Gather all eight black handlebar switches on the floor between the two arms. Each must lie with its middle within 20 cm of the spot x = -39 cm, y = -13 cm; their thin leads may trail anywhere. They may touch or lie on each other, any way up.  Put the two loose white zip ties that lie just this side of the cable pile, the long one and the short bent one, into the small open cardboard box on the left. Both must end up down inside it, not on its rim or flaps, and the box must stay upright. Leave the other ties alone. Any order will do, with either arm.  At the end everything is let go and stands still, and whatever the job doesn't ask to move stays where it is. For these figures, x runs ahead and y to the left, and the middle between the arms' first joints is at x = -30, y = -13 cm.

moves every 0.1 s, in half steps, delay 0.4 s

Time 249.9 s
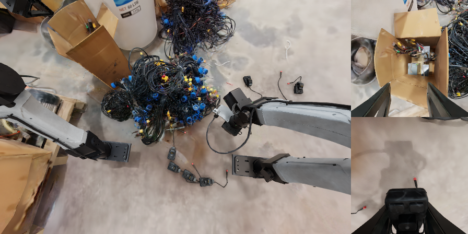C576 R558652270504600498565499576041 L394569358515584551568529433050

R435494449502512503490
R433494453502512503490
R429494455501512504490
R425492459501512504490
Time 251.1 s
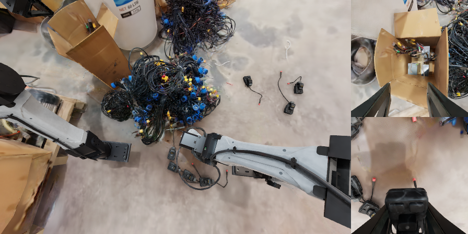C576 R526653246503600502564497577041 L394569358515584551568529433050

R443546463498506504490
R444550465498506504490
R453556470498504504490
R462556476
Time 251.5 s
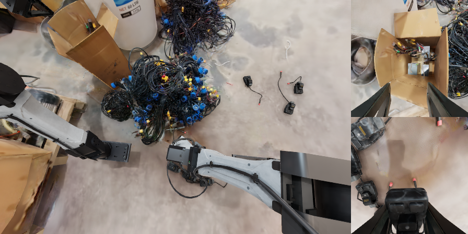C576 R517657238505600502564496577041 L394569358515584551568529433050

R475540486
R483534490
R484528495
R485528494
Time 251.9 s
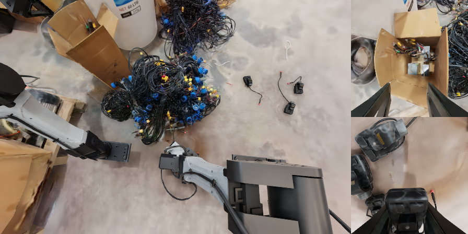C576 R509668233504600502564496576041 L394569358515584551568529433050

R489524496
R488516497
R488512497
R486512495
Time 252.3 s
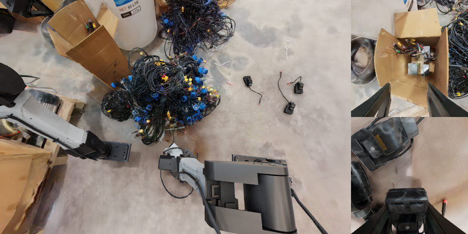C576 R508675232504600502565496576041 L394569358515584551568529433050

R488512497
R489514496
R489512496
R489506496
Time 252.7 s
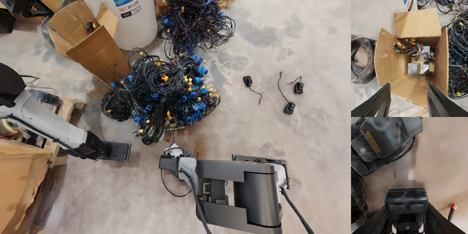C576 R507679232504600502565496575041 L394569358515584551568529433050

R489500496
R488498497
R488498497
R490498497498500501518
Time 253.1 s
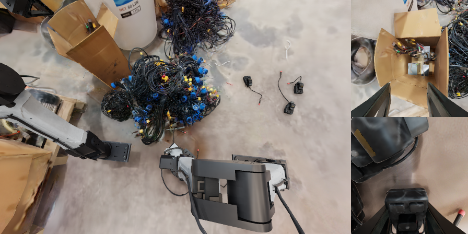C576 R508681232504600502565495575041 L394569358515584551568529433050

R496498498498500501518
R499500498500500500516
hold
hold
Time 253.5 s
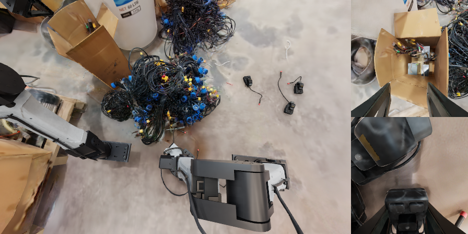C576 R506681232503600502566496575041 L394569358515584551568529433050

hold
hold
hold
hold
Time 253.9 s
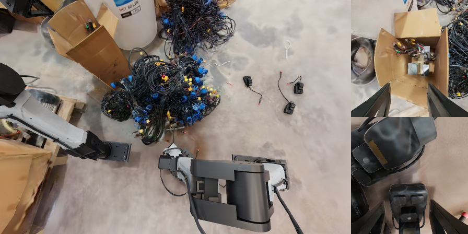C576 R506681231502600502566497575058 L394569358515584551568529433050

hold
R504472502
R504444502
R508410514500502503500
R503382528499506508500
R519400546500508510500
R535428561500510507500
R556460565500508503500
R562476566500506500500
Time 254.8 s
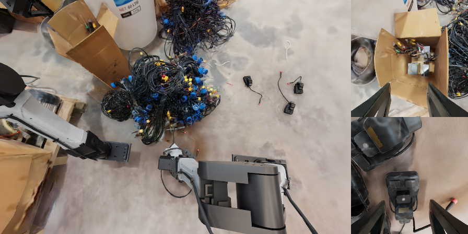C576 R508674232506600502566495575058 L394569358515584551568529433050

R560482567500506503500
R557484567501506504500
R554484569501506504500
R551486569502504506500
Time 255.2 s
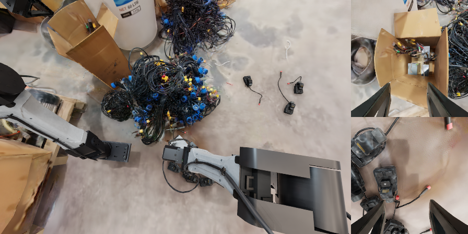C576 R515664242505600501572496569058 L394569358515584551568529433050

R551488569502504506500
R555488567502502506500
R553488568502502506500
R553488568504502505500
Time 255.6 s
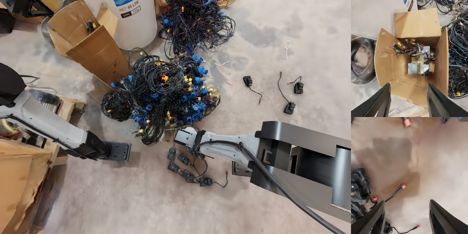C576 R525663253506600500578496563058 L394569358515584551568529433050

R553488568504502505500
R556488568504502505500
R556488568504502505500
R556488568504502505500
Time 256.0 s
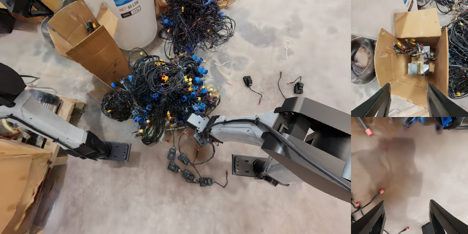C576 R534663262506600499582496558058 L394569358515584551568529433050

R554488569505500504500
R552488573505502504500
R550488577505502504500
R553490578505502504500
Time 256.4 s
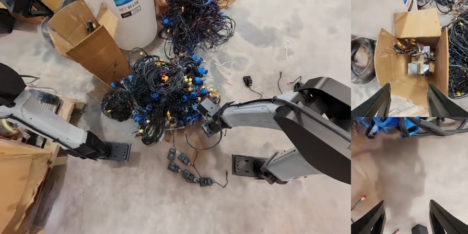C576 R543663272505600497586497552058 L394569358515584551568529433050

R557496570501502502505
R559498569500502500505
R557496570500502500500
R559496569501504502500
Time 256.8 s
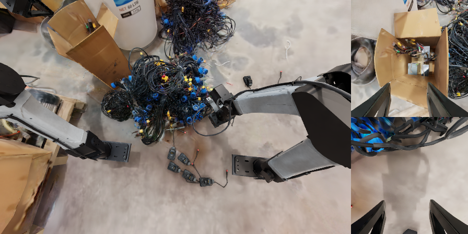C576 R552662284502600500589498546058 L394569358515584551568529433050

R559496569503504500500
R560496567501504502500
R560496567500504500500
R561496569500506500500
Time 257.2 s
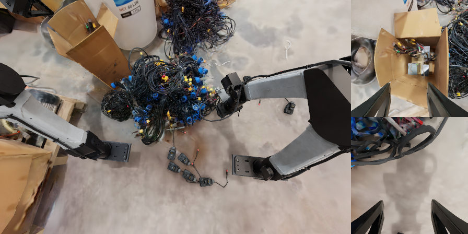C576 R562662296502600499592498540062 L394569358515584551568529433050

R560498570503506500500
R561498569503506500500
R562496566502506499500
R563496568500506500500
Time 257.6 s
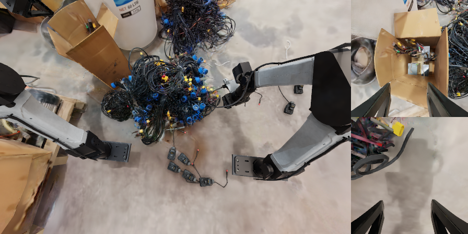C576 R570662306502600499594499535062 L394569358515584551568529433050

R563496568502508499500
R566498568503508500500
R566500565502508499500
R566502565500508500500
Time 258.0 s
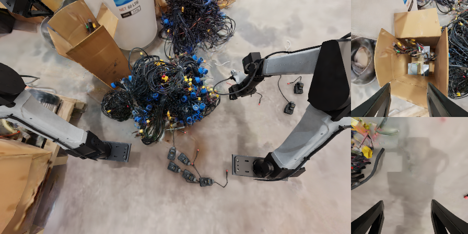C576 R579662317502600499596499529062 L394569358515584551568529433050

R565506567502508499500
R565510567502508499500
R566514565502508499500
R564516559502508499500
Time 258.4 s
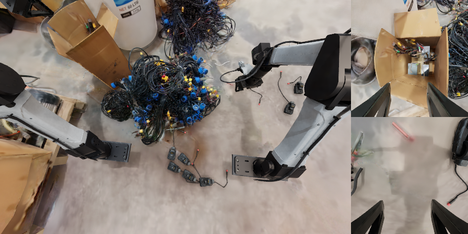C576 R589663328502600498597499522062 L394569358515584551568529433050

R550512540502506499500
R542510533500506500500
R538506531
R539508533502504499500
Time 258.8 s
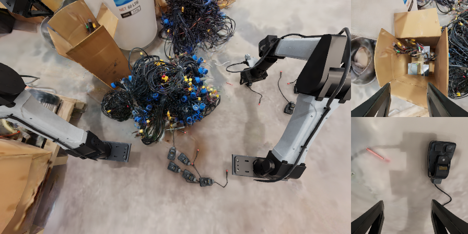C576 R599666341501600499599499516062 L394569358515584551568529433050

R538508524
R531504514
R527504512500502500500
R526502511
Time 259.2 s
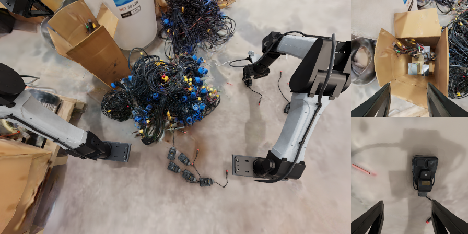C576 R603667346501600498599499513062 L394569358515584551568529433050

R527504512500502500500
R526504511
R527504512500502500500
R526504511
